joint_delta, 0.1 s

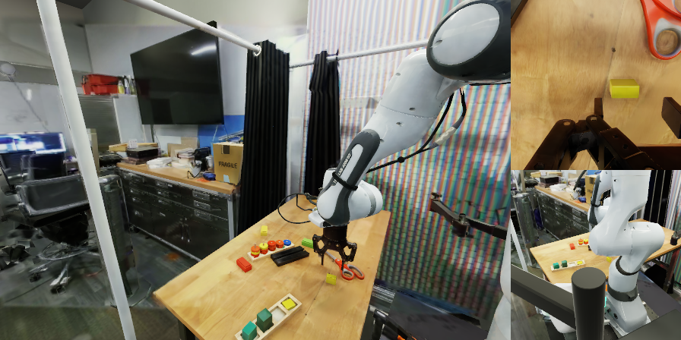R joints -16 8 -5 -151 1 158 -133, 389 -160 73, -1 0 -100, -94 -33 1, 58. Camera 134 461 563, 69 -68 -23, -70 -71 -1

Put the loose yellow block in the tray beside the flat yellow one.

R499533503503510531495500
